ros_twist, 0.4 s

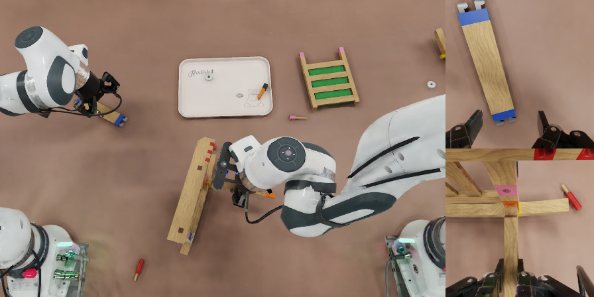R 158 -12 80, 7 25 -96, 97 -24 0, 16. L 430 377 65, 2 -20 -98, 74 -65 15, 68. Camera -82 7 1034, 35 2 -94, -1 -100 -2

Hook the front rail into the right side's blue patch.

right_twist: {linear: {x: 0.000, y: 0.000, z: 0.000}, angular: {x: 0.00, y: 0.00, z: 0.00}}
right_gripper: {position: 0.000}
left_twist: {linear: {x: 0.020, y: 0.048, z: -0.003}, angular: {x: 0.19, y: 0.05, z: 0.24}}
left_gripper: {position: 0.068}
